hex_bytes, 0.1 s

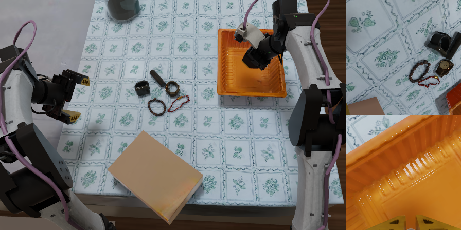R 184 735 566, -42 86 30, 58 0 81, 7. L -297 683 412, 40 85 34, 36 -49 80, 80. Camera 842, -5 89 46, 100 6 0

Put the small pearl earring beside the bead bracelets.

81875C82D7EF7F183DF8C80080080080080080027B
